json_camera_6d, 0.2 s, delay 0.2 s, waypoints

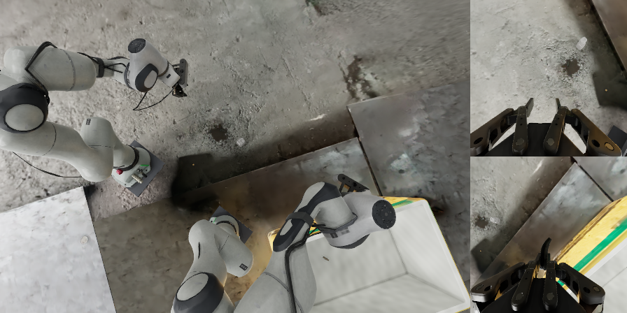R 354 176 848, -2 11 99, 87 50 -4, 17. L -260 -346 1064, 26 16 95, -3 99 -15, 54. Camera 1274, 0 -16 -99
{"right": {"position": [0.354, 0.176, 0.848], "rotation": [0.498, -0.861, 0.100, 0.867, 0.497, -0.040], "gripper": 0.017}, "left": {"position": [-0.260, -0.346, 1.064], "rotation": [0.966, -0.012, -0.259, -0.029, 0.988, -0.154], "gripper": 0.054}}

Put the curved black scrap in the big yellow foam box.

{"right": {"position": [0.474, 0.287, 0.818], "rotation": [0.571, -0.811, 0.126, 0.821, 0.566, -0.079], "gripper": 0.000}, "left": {"position": [-0.260, -0.346, 1.064], "rotation": [0.967, -0.012, -0.254, -0.029, 0.987, -0.159], "gripper": 0.054}}
